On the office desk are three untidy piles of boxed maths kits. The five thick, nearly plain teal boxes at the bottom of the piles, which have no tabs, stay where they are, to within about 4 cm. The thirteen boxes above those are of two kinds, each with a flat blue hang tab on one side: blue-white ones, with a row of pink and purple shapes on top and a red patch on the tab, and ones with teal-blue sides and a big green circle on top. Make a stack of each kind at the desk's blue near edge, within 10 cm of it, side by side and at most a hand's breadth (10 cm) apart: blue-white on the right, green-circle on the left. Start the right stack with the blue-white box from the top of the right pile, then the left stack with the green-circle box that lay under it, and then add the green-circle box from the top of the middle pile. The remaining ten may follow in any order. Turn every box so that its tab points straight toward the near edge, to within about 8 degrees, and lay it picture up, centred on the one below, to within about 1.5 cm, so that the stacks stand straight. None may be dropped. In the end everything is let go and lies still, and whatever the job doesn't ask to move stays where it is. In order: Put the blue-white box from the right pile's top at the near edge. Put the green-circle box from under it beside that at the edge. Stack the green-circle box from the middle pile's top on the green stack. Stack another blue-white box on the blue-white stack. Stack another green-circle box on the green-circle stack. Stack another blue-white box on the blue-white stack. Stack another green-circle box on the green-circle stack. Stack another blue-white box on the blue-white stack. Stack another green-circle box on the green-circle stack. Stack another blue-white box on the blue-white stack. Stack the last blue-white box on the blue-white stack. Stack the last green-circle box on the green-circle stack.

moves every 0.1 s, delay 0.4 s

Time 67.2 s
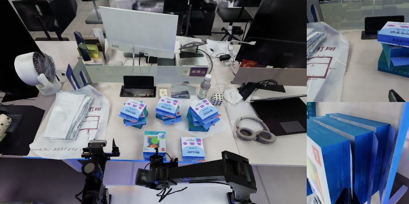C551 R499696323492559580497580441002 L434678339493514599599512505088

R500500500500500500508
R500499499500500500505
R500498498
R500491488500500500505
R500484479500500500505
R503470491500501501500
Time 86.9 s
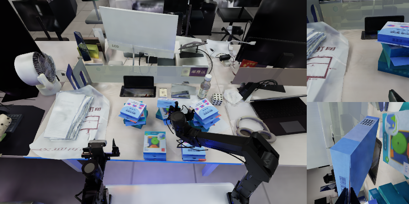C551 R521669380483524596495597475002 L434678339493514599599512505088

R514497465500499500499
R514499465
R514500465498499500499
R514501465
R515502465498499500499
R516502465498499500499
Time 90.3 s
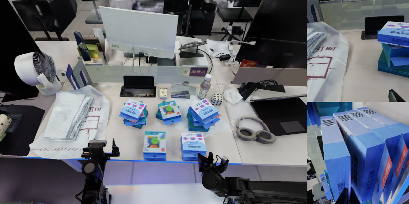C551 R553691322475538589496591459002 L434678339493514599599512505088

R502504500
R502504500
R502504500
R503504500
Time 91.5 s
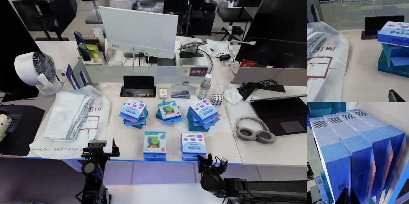C551 R553695322476539589496591459002 L434678339493514599599512505088

R500500500500500500514
R500500499500500500508
R500499498500500500505
R500499497
R503494487499500500505
R505490477499500500505
R502478492498501498500
R498469511496502497500
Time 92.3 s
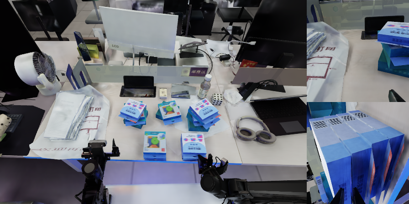C551 R554695321476539589497591459010 L434678339493514599599512505088

R487477523494500497500
R481493527492496494500
R477499529492495494500
R480497519495495497500
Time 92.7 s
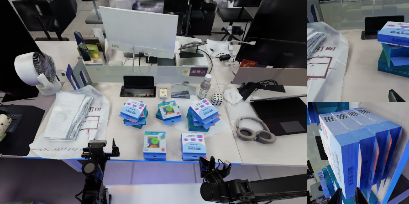C551 R554688317477540588496591458014 L434678339493514599599512505088

R481498519494495497500
R480499526492496496500
R476499531491496496500
R482499520493496498500
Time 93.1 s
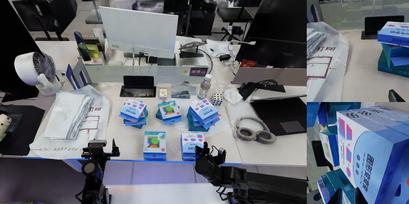C551 R548683328481549585501587451014 L434678339493514599599512505088

R483500520493496498500
R482502525491497496500
R479503530490497495500
R485503518493497497500
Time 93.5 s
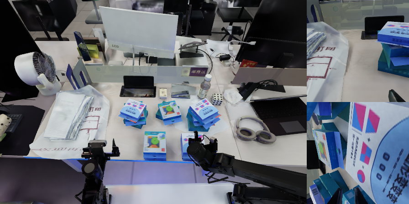C551 R542683338484558580508582443014 L434678339493514599599512505088

R486505518494497498500
R484506525493497497500
R481506531492497497500
R487504519494497498500
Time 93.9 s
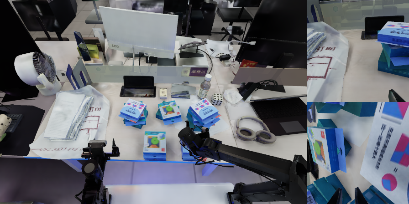C551 R536683349487566574512575435014 L434678339493514599599512505088

R488508517495497499500
R487510520496498499500
R486511521496498500500
R488508516497498500500
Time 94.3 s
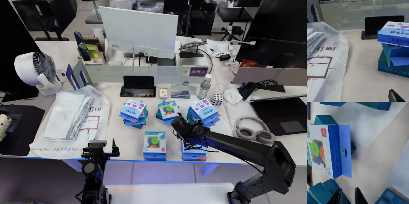C551 R530685359490572569516570430014 L434678339493514599599512505088

R491510509498498500500
R494511503
R496510502
R496509501
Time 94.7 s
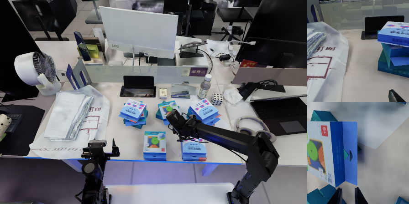C551 R526689367491575566518566427014 L434678339493514599599512505088

R496509501
R496508500
R496508500
R496508500
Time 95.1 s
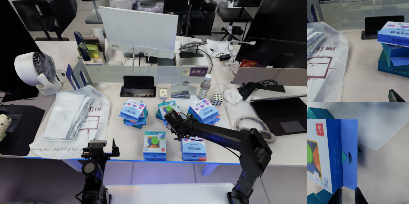C551 R525693369492575565519565427014 L434678339493514599599512505088

R497505500
R497502500
R497501499
R497501499
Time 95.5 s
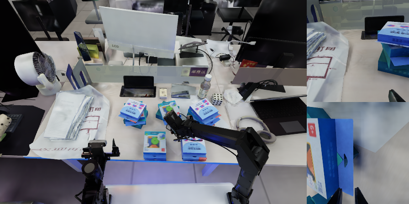C551 R525696369492575565519565427014 L434678339493514599599512505088

R497501499
R497501499
R498501499
hold
hold
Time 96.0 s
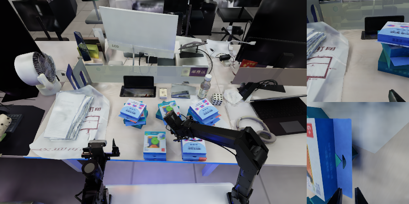C551 R525696369492575565519565427014 L434678339493514599599512505088

hold
R500504503
R500509506
R500513508
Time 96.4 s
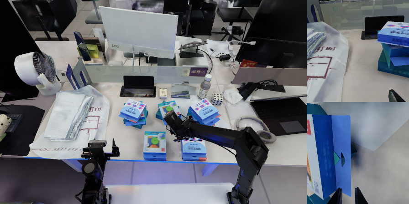C551 R524697369490576564520565427014 L434678339493514599599512505088

R499513508
R498510509
R497508511
R497501513
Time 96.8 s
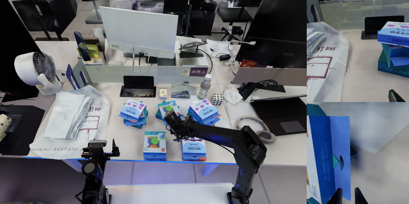C551 R524699371490576564520565426014 L434678339493514599599512505088

R496495514
R497489511
R498487507
R499492507
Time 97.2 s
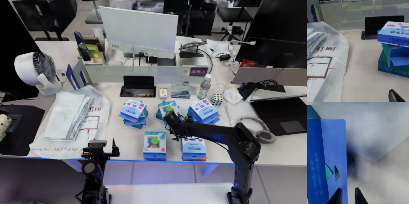C551 R524704373491576564520564426014 L434678339493514599599512505088

R499499507
R500501505499500499485
R499499503499500500485
R498497502500500500495
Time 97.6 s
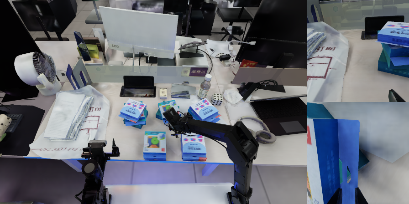C551 R523700378490576564520565426014 L434678339493514599599512505088

R500501499
R501491499
R501481498
R501470498506500502499
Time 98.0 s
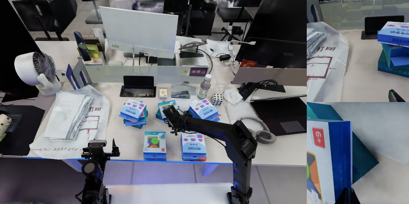C551 R522700380490575565519566427002 L434678339493514599599512505088

R500462500514500504499
R500466502519501504499
R499472503521501504499
R500474503521501505499
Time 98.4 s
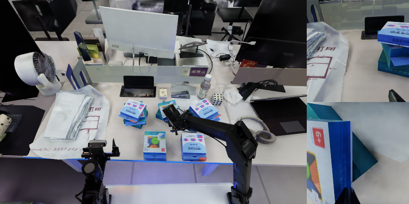C551 R523697379490576564520565426002 L434678339493514599599512505088

R500473503522502506499
R500471501523504506499
R501470498523505505499
R502469494522506505499
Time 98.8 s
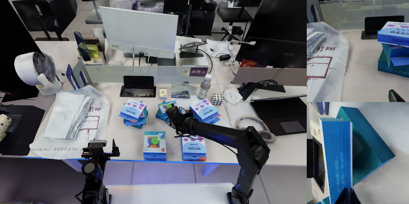C551 R523688378486562578516579440002 L434678339493514599599512505088

R503469492522507506499
R502477495515505504499
R502482500508504503499
R501487502504502503499
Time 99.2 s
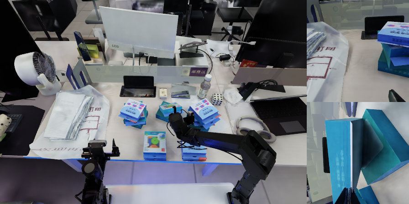C551 R523681377485540591510592462002 L434678339493514599599512505088

R501490502503502502499
R500490502503501502499
R501490502503501502499
R500492501502501502499
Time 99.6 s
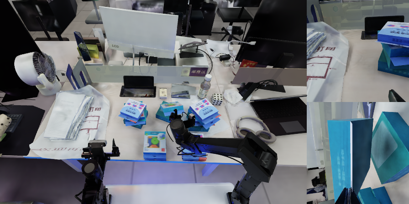C551 R523677374487527595506596474002 L434678339493514599599512505088

R500495501
R500497501
hold
hold
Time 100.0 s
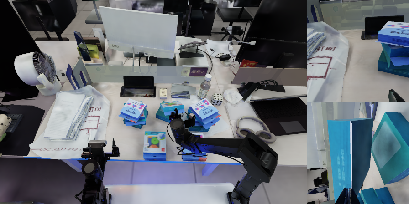C551 R523676374488525596505597475002 L434678339493514599599512505088

hold
hold
R492496489498502500499
R483491477497503500499
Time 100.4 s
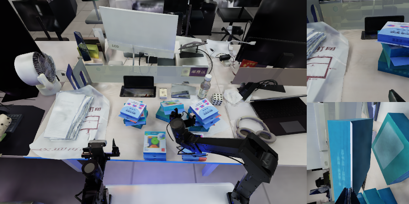C551 R524675375488524596504597476002 L434678339493514599599512505088

R486494480497502500499
R489496480496503499499
R489496477495505498499
R482492470494505499499
R490497480495504499499
R493498480495506498499
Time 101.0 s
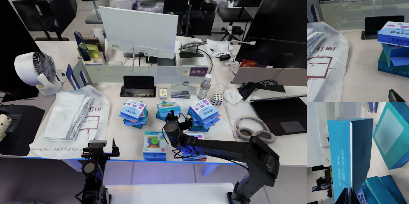C551 R518671368490526596502596474002 L434678339493514599599512505088

R489497476494507497499
R483495469493507497499
R492501479494505496499
R496502480495506496499
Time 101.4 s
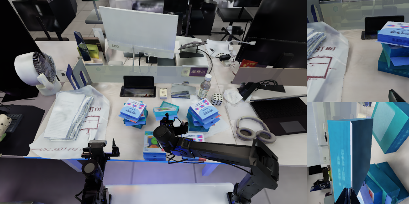C551 R512667359493531595500595469002 L434678339493514599599512505088

R492498476496507496499
R486495468496506496499
R495499479497504495499
R499505480496504495499
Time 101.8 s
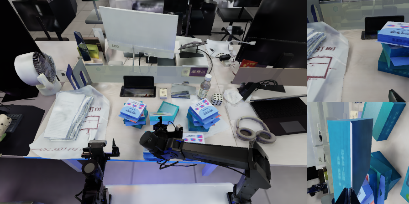C551 R505664350498538592498592461002 L434678339493514599599512505088

R495508475493504495499
R492510469492503495499
R498523471487502496499
R504533477483501496499
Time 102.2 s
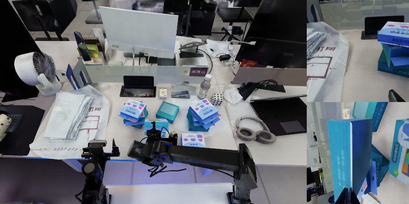C551 R498662340502544590496590456002 L434678339493514599599512505088

R506527487487501496499
R505529487484500496499
R505533487482500496499
R506528490486500496499
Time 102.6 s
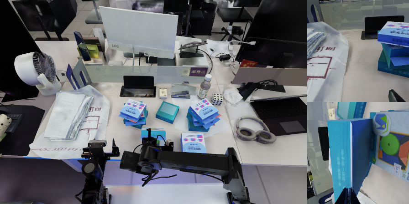C551 R494665330504554584495584446002 L434678339493514599599512505088

R506526491489500495499
R505524492490499495499
R505525492490499495499
R505522493491499496499
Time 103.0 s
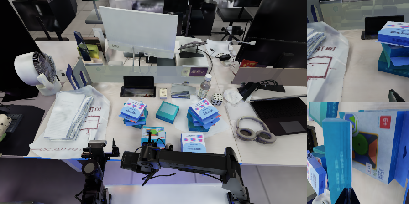C551 R494672326503567574494574433002 L434678339493514599599512505088

R506517494493499496499
R506515495495499496499
R506514496497500495499
R507514496498500495499
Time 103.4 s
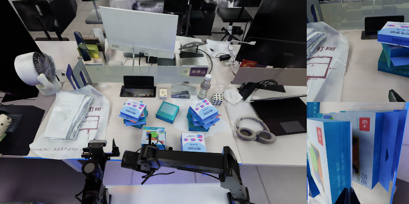C551 R494680324503576565494565424002 L434678339493514599599512505088

R507515496498500495499
R507515496498500496499
R506513497498500496499
R506510497498500496499
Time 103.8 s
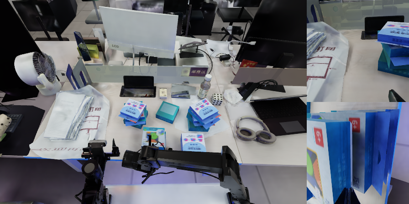C551 R494683323503578562495563422002 L434678339493514599599512505088

R506508497498500496499
R507508497498500495499
R507508497498500495499
R507508497498500495499
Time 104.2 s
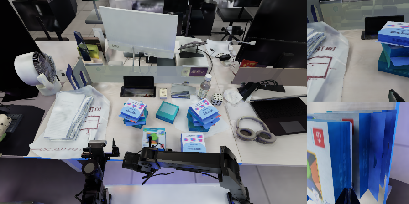C551 R494685323503578562494562422002 L434678339493514599599512505088

R506505497498500496499
R504503498
R503502499
hold
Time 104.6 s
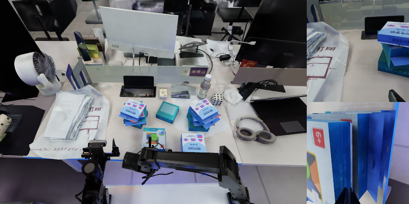C551 R494686323504578562495562422002 L434678339493514599599512505088

hold
hold
R500500500500500500514
R500500500500500500508
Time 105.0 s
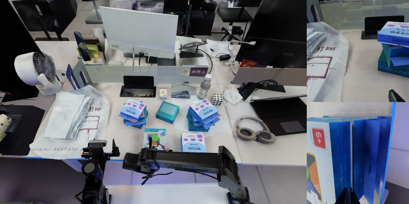C551 R496687323506579561497561421002 L434678339493514599599512505088

R500499499500500500505
R500498498
R498489491500500501505
R497479484500500501505
R506468489502497502500
R518463498503495502500
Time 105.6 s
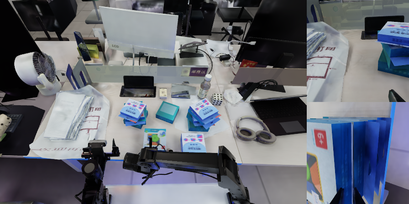C551 R496687322507579561497561421010 L434678339493514599599512505088

R528472510505493503500
R533485516506492503500
R531493519506491503500
R515494513505493503500
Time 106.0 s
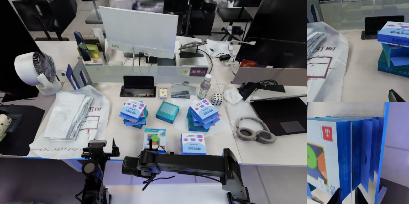C551 R497679318504579561498561421014 L434678339493514599599512505088

R515494513506493504500
R523496515506491504500
R530493519507490505500
R515494512505492504500
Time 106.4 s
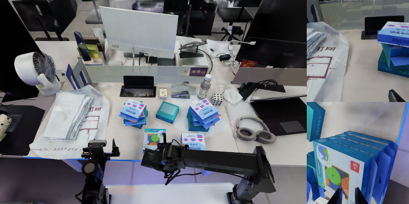C551 R510674323497576565503565424014 L434678339493514599599512505088

R514496511505491504500
R521498513506489505500
R528495517507488505500
R525493517508486506500
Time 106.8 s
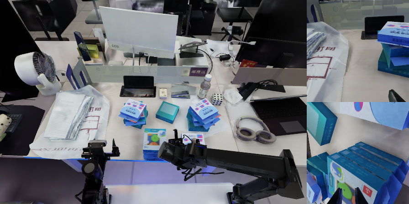C551 R521673329488572569506570428014 L434678339493514599599512505088

R525494517509485506500
R521493515509486505500
R521493515509486505500
R523493516509485505500
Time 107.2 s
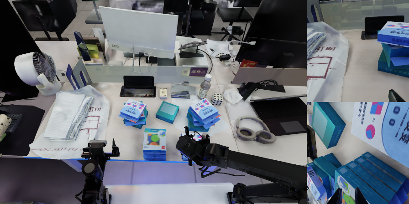C551 R532674334477567571511574433014 L434678339493514599599512505088

R524493516509485505500
R524492515509485505500
R525492515509486504500
R526492515509486504500
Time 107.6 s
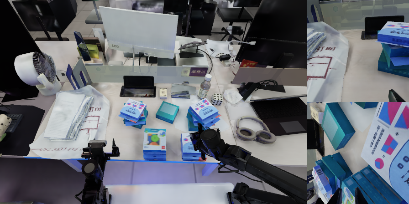C551 R543674339465560571514579440014 L434678339493514599599512505088

R514492510507489503500
R514492510507490502500
R522492513507490502500
R529491517508490502500
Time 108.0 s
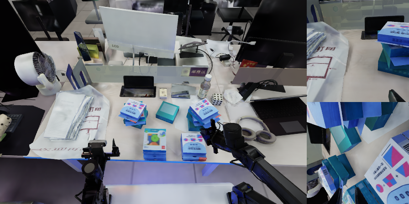C551 R557674347452553570516584448014 L434678339493514599599512505088

R516490511508491502500
R515492509507492501500
R520492512507492501500
R522492513507493501500
